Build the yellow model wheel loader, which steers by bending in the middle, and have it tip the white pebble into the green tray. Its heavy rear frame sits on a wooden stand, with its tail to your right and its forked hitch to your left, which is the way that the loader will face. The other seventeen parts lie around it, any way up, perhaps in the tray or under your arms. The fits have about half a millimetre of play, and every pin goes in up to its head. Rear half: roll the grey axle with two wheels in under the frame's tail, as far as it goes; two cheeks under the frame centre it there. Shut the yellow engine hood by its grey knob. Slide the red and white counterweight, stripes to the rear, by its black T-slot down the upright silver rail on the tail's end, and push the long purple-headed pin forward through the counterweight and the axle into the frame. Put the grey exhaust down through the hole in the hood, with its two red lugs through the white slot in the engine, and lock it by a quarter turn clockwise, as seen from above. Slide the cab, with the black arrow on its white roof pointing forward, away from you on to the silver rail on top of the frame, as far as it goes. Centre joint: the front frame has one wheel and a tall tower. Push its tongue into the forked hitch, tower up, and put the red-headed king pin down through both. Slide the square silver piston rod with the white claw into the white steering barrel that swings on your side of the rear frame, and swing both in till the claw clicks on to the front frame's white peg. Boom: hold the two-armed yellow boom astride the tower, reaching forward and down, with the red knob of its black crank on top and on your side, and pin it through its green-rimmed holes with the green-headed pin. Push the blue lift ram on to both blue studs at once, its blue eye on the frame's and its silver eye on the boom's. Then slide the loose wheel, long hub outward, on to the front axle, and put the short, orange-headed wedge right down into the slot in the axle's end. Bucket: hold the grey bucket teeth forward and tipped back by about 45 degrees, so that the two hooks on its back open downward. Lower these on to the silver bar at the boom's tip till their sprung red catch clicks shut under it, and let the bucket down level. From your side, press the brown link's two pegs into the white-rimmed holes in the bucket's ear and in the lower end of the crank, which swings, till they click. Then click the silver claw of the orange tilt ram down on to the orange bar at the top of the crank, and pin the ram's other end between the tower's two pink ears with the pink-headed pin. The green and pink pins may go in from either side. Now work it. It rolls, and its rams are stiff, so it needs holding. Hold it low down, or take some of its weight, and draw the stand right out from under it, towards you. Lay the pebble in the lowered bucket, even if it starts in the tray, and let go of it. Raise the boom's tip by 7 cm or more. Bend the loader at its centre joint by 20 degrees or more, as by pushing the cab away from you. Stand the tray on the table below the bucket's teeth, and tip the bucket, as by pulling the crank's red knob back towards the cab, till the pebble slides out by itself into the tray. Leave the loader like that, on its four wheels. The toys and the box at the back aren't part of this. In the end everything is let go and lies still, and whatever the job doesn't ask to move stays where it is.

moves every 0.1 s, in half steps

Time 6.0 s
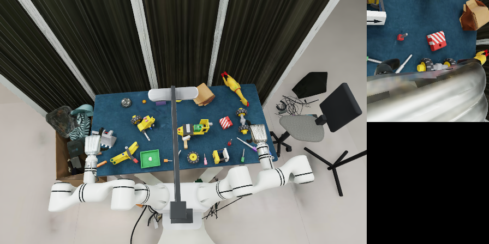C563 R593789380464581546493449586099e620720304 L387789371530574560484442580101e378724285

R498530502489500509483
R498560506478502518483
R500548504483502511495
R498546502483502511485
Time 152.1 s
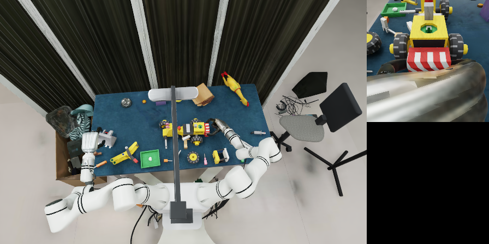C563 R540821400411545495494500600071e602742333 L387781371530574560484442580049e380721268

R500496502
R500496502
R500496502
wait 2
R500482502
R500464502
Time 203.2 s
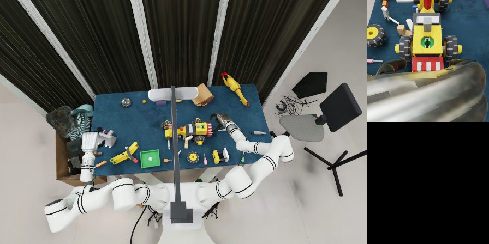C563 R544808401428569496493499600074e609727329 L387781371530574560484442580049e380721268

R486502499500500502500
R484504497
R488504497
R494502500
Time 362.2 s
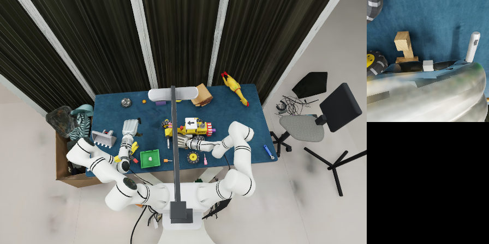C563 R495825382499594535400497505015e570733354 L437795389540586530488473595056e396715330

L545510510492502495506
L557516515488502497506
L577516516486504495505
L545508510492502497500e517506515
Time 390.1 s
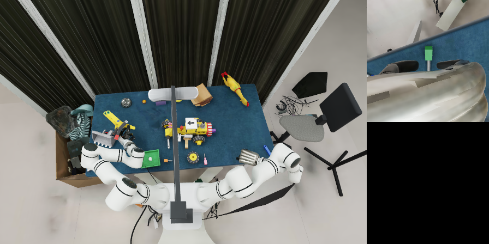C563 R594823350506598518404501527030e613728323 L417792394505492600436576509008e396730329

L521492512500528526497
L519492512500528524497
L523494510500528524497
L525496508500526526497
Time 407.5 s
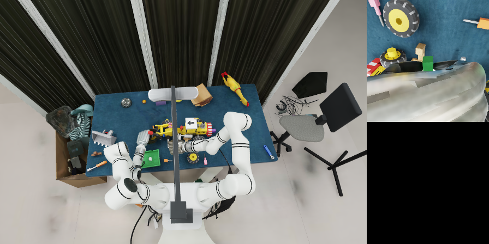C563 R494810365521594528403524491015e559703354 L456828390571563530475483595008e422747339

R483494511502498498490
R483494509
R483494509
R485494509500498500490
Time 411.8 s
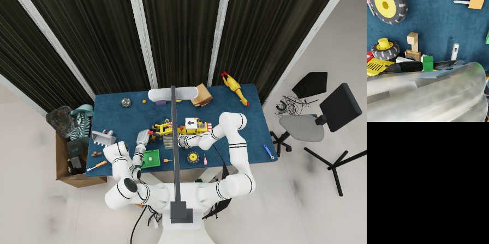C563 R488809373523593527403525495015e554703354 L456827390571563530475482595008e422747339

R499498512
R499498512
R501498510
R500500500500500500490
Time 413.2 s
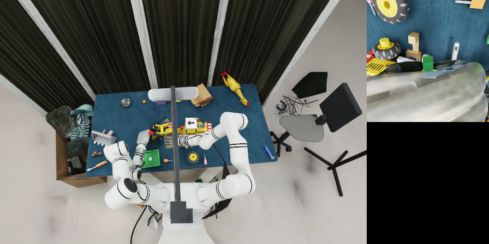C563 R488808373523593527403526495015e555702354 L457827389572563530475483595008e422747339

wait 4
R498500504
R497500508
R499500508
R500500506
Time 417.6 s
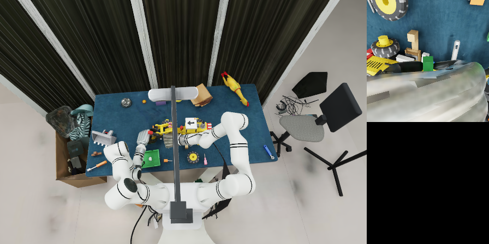C563 R488808374523594527403525495015e556703354 L457827390572563530475482595008e422747339

R500496506502500500490
R499496508
R499496510
R499496512
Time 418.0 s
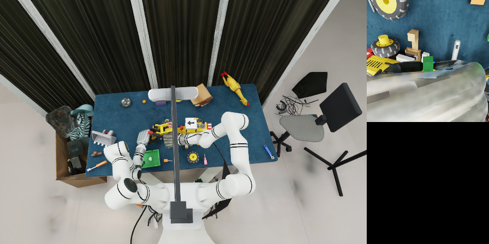C563 R488808374523593527404526494015e556703354 L457827390572563530475482595008e422747339

R497496514
R500500500500500500490
R500500500
hold
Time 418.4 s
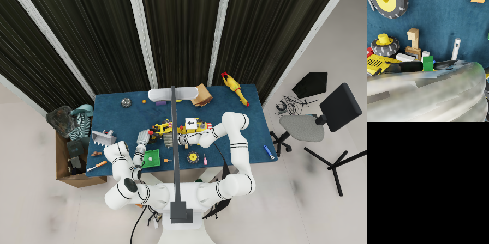C563 R488808375523593527403526494015e557703354 L457827390572563530475482595008e422747339

hold
hold
R498502502
R498502504
R498502506
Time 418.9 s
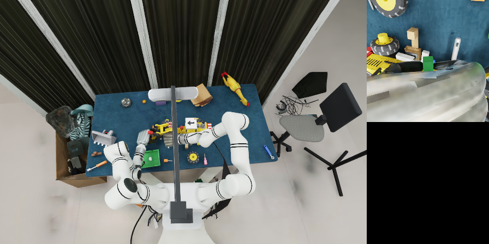C563 R488808376523593527403526494015e557703354 L457827390571563530475482595008e422747339

R499500508
R499498510
R501496512504502500490
R501496514
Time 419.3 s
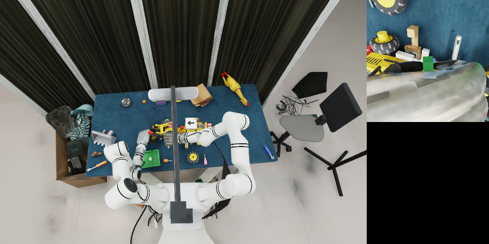C563 R488808377523593528404526495015e558704354 L457827390572563530475482595008e422747339

R499498516
R496502520498500500490
R497502514
R500500500500500500490
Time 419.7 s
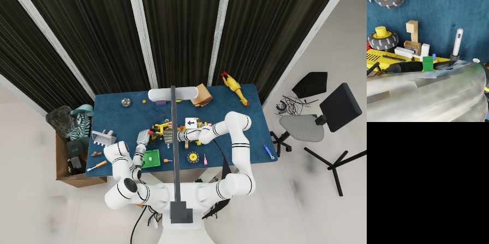C563 R487808380523593527403526495015e560706355 L457827390572563530475482595008e422747339

R500500500
hold
hold
hold
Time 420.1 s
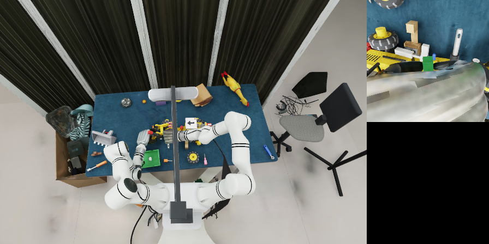C563 R487808380523593527403525496015e560706355 L457827390572563530475482595008e422747339

hold
R500502502
R498504504
R498502506
R500502506
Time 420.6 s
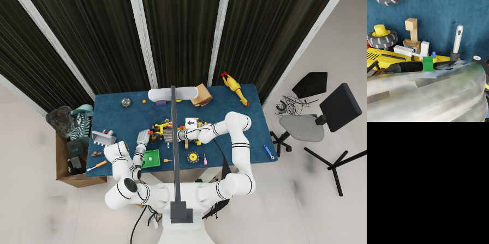C563 R487808382523593527403525496015e560707355 L457827390571563530475482595008e422747339

R500502506
R501498508502500500490
R500500500500500500490
R500500500
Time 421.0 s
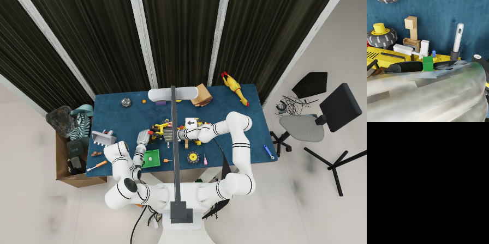C563 R487808383523593527403525496015e561708355 L457827390571563530475482595008e422747339

hold
hold
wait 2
R500502500 L502498500
R498504500
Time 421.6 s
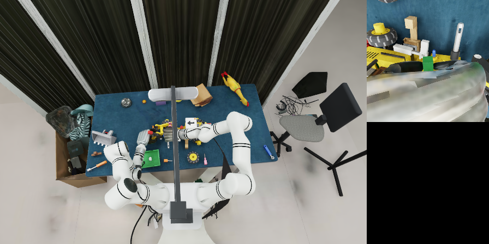C563 R487808383523593527403525496015e562708355 L457827389571563530475483595008e422747339

R498504498
R498502496
R500502494
R500502494
R500502494
R499502494
R499502494
R500502494
R500502494
R499502494
R499502494
R500502494
R500502494
R499502494
R499502494
R500502494
R500502494
R499502494
R499502494
R500502494
R500502494
R499502494
R499502494
R500502494
R500502494
R499502494
R499502494
R500502496
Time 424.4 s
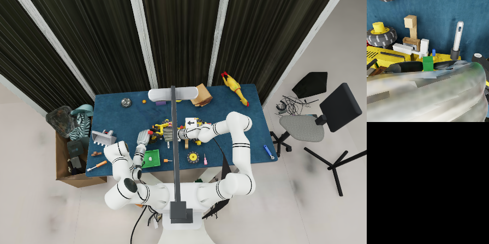C563 R487808383523593528403525496015e562708355 L457827389571563530475483595008e423747339

R500502494
R498502498
R498502502
R498502502
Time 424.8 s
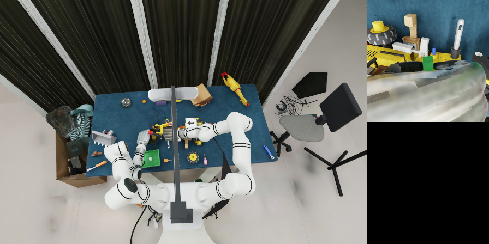C563 R487808384523593528403525496015e563709355 L457827389571563530475483595008e423747339

R498502502
R498502502
R498502502
R498502502
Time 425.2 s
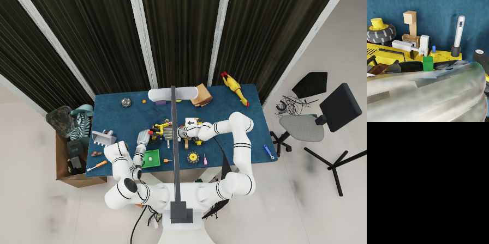C563 R487808386523593528403525496015e565711355 L457827389571563530475483595008e423747339

R498502502
R498502504
R500500500
R500500500
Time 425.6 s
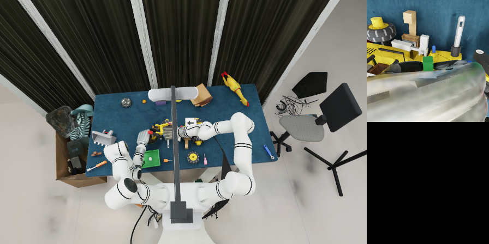C563 R487808386523593527403525496015e566714355 L457827390571563530475483595008e423747339

hold
hold
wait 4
R498500498500500500515
R498500498500500500515
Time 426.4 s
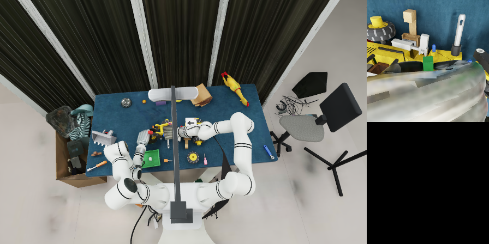C563 R487808386523593527403525496016e566713355 L457827390571563530475483595008e423747339

R500500498500500500510
hold
hold
hold
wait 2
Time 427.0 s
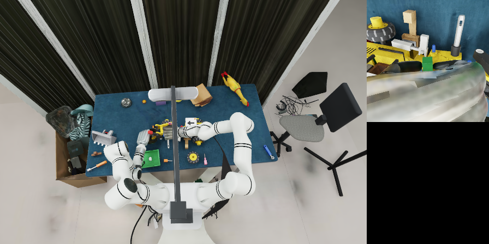C563 R487808386523593527403525496018e565712355 L457827390571563530475483595008e423747339

R501488490
R502476480
R500470478
R502472478
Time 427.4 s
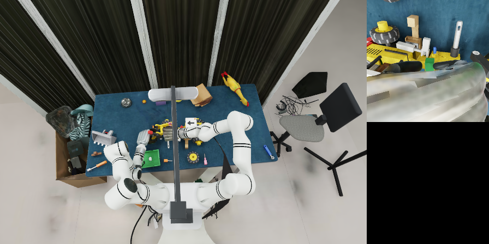C563 R487804382523593527403525496018e561703354 L457827390571563530475483595008e423747339

R502472478
R502470478
R502470478
R502472480
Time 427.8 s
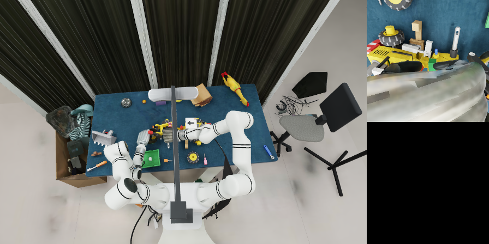C563 R487798377523593527403525496018e559695351 L457827390571563530475483595008e423747339

R501484488
R500494498
hold
hold
hold
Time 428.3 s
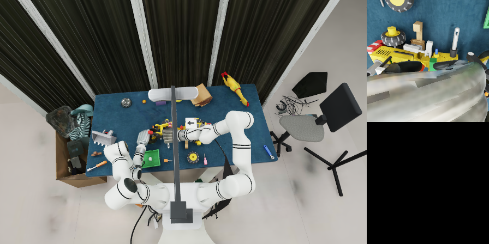C563 R487796376523593527403525496018e558694350 L457827390571563530475483595008e423747339

R504520502500500500490
R505538506500500500490
R506528502
R504522504500500500494
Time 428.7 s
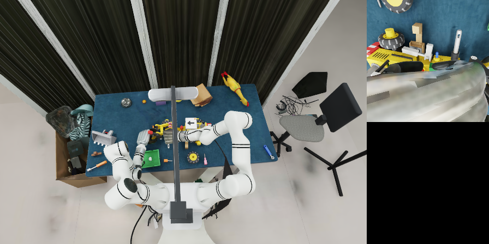C563 R488801377523593527403525496011e558697352 L457827390571563530475483595008e423747339

R501526506500500500495
R504530502
R502516502
R502512504500500500496
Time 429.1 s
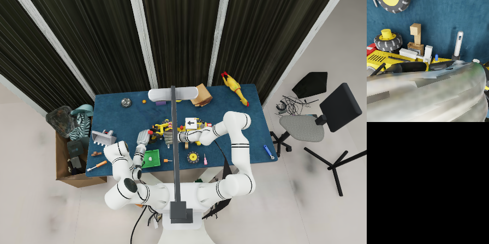C563 R489805378524593527403526496002e558701353 L457827390571563530475483595008e423747339

R500514504
R500516502
R500516504
R500514504
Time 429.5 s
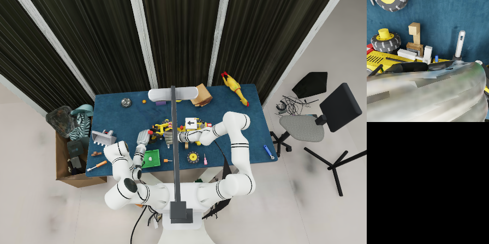C563 R489808379524593527403526496000e558704354 L457827390571563530475483595008e423747339

R498514502
R498508500
R498504500
hold
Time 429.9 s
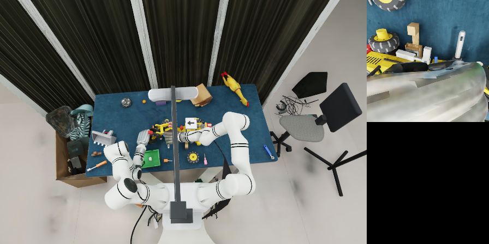C563 R489810380524593527403526496000e558705355 L457827390571563530475483595008e423747339

hold
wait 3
R500500504
R500500506
R500500506
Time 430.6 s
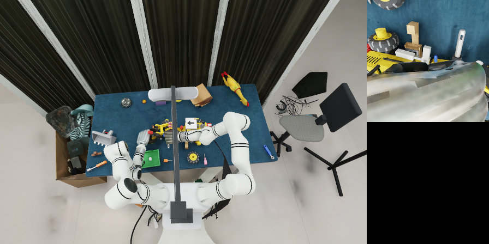C563 R489810380524593527403526496000e559706355 L457827390571563530475483595008e423747339

R500500504
R500500504
R500500506
R500500506
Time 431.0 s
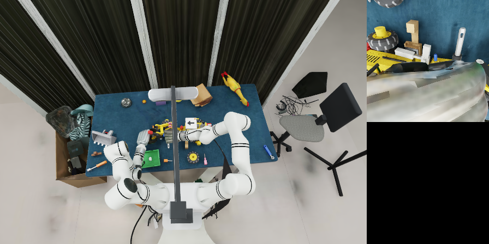C563 R489810381524593527403526496000e560707355 L457827390571563530475483595008e423747339

R500500506
R498500504
R500500506
R500500506
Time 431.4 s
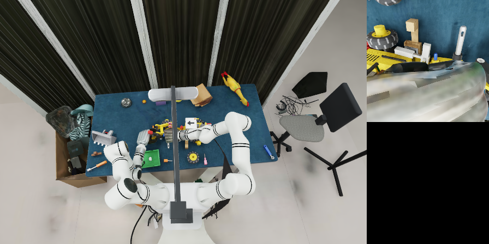C563 R489810382524593527403526496000e561708355 L457827390571563530475483595008e423747339

R500500506
R498500506
R498498506
R500500500
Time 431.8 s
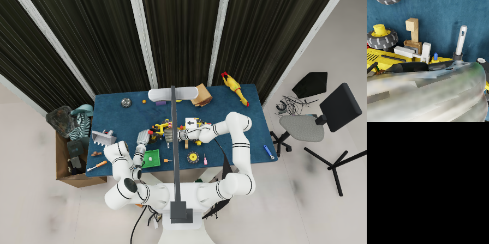C563 R489810383524593527403526496000e561709355 L457827390571563530475483595008e423747339

hold
hold
hold
hold
R507496489500500500514
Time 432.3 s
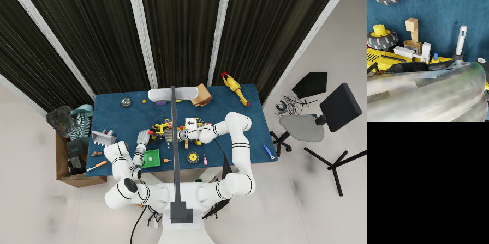C563 R489810382524593527403526496001e561708355 L457827390571563530475483595008e423747339

R514492477498500500506
R532486477498500500505
R543482486500500500507
R543486490
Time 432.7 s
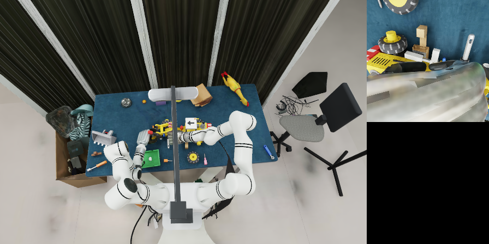C563 R495807378524594526403526496005e565703353 L457827390571563530475483595008e423747339

R525492494
R520494496500500500512
R522492496500500500512
R521492494500500500507e513486493
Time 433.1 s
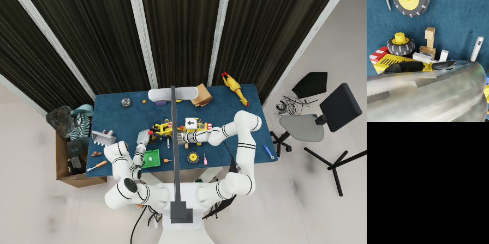C563 R500805377524594526403525496013e569701352 L457827390571563530475483595008e423747339

R517494493e508488495
R516494497
R514494497
R514494495
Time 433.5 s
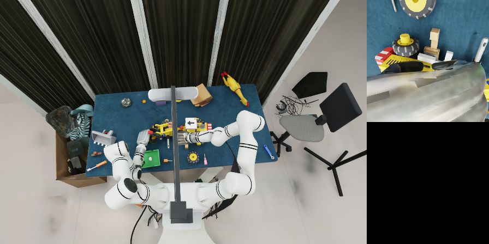C563 R503804376524594526403526496014e571700351 L457827390571563530475483595008e423747339

R514496495
R510496499
hold
hold
